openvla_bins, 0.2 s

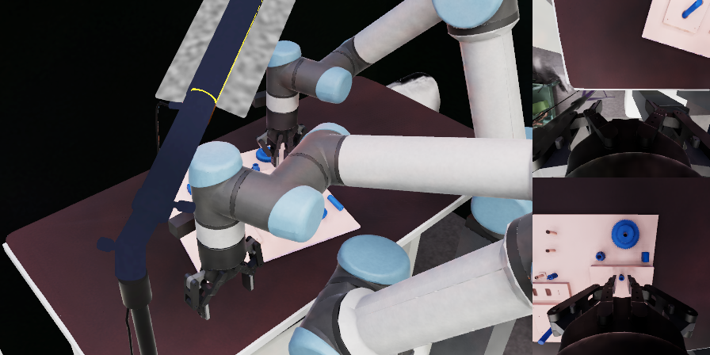R 38 -46 1476, 0 79 61, 90 -27 35, 23. L -67 206 1002, 2 79 61, 75 -42 51, 85. Camera 925, -1 -79 -61

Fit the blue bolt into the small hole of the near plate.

128 131 131 128 128 128 70 128 128 128 128 128 128 255
